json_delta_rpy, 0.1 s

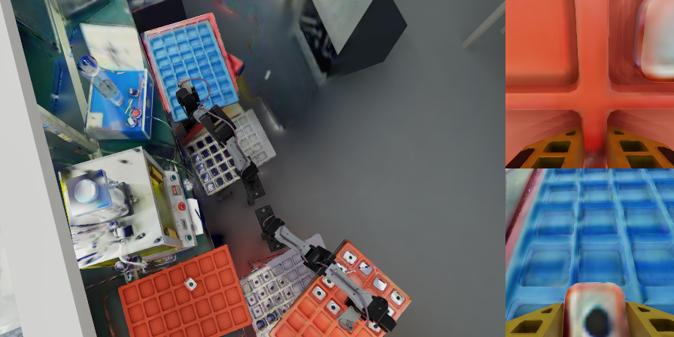R 139 -659 60, -1 -87 -49, -100 2 -3, 41. L -182 543 127, 11 4 -99, 43 -90 1, 13. Camera 122 210 1615, -9 -23 -97, -93 37 0

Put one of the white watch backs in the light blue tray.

{"right": {"position": {"x": 0.2, "y": -0.3, "z": 0.7}, "grip": 0.37}, "left": {"grip": 0.01}}
